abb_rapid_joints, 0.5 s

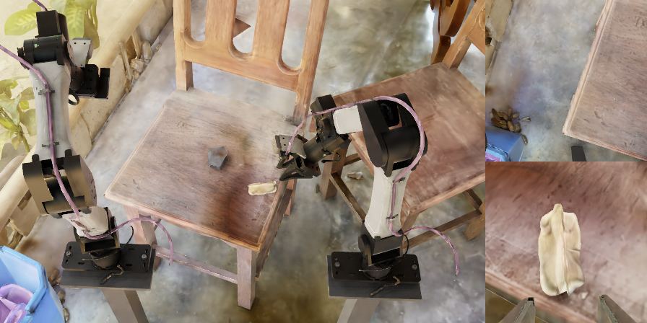R joints 19 102 50 -29 -44 -76, 249 -98 59, -13 70 -71, 99 17 -1, 32. L joints 14 73 90 -79 6 12, 271 358 315, 47 0 -88, 1 -100 0, 90. Camera -549 -28 1199, 59 2 -81, 4 -100 0
T_ROB_R: MoveAbsJ [19.3,102.4,50.4,-28.8,-44.2,-76.1], vmax, fine, tool0;
T_ROB_R: g_MoveTo 32.0;
T_ROB_L: MoveAbsJ [13.7,73.2,89.7,-78.8,6.3,11.5], vmax, fine, tool0;
T_ROB_L: g_MoveTo 89.6;

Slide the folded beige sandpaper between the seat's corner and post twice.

T_ROB_R: MoveAbsJ [20.3,104.0,50.1,-25.9,-46.6,-75.1], vmax, fine, tool0;
T_ROB_R: g_MoveTo 31.6;
